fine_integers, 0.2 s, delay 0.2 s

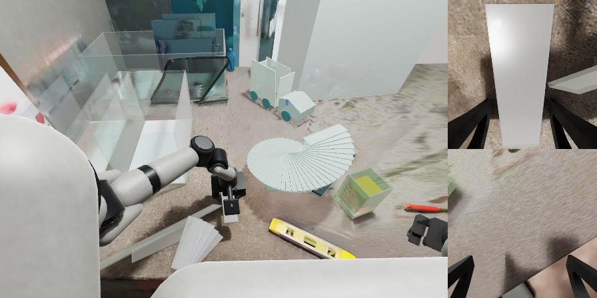R 270 -439 98, 35 -23 -91, -54 -84 0, 89. L 463 51 12, 0 -1 -100, -8 100 -1, 56. Base. Camera 65 58 650, 70 1 -71, -1 -100 -2
26985,-43902,9826,28340,-8389,6168,8913,46349,5105,1215,-1295,31354,-86,5630,0,0,0

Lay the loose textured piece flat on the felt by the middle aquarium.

26970,-43896,9809,28343,-8391,6167,8912,46391,5195,1217,-1301,31356,-44,2804,0,0,9
